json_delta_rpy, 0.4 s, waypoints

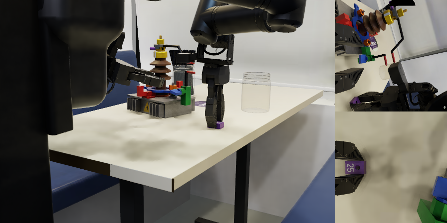R 383 -192 16, 0 0 -100, 100 2 0, 30. L 319 -18 144, 95 -20 -24, -26 -93 -24, 49. Camera -680 -699 297, 83 53 -21, 54 -84 0

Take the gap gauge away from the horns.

{"right": {"position": {"x": -1.0, "y": -0.6, "z": -0.9}, "rotation": {"roll": -0.2, "pitch": 0.3, "yaw": -0.1}, "grip": 0.44}, "left": {"position": {"x": 0.1, "y": -0.1, "z": -0.2}, "rotation": {"roll": 0.4, "pitch": 0.0, "yaw": -0.2}}}
